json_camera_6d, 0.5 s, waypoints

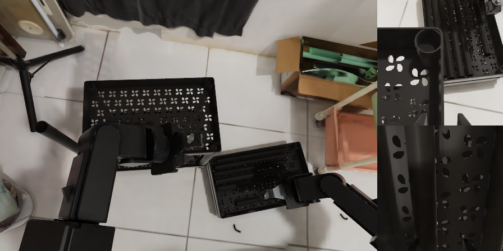R 294 208 864, -8 27 96, -17 -95 25, 29. L 0 64 629, 63 17 75, 7 96 -27, 20. Camera 946, 8 -27 -96
{"right": {"position": [0.294, 0.208, 0.864], "rotation": [-0.982, 0.143, -0.127, -0.171, -0.952, 0.254], "gripper": 0.029}, "left": {"position": [0.000, 0.064, 0.629], "rotation": [0.771, -0.221, -0.598, 0.066, 0.961, -0.270], "gripper": 0.020}}

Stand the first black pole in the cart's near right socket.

{"right": {"position": [0.300, 0.221, 0.875], "rotation": [-0.983, 0.144, -0.117, -0.171, -0.948, 0.270], "gripper": 0.029}, "left": {"position": [0.000, 0.064, 0.629], "rotation": [0.771, -0.220, -0.598, 0.065, 0.961, -0.270], "gripper": 0.020}}
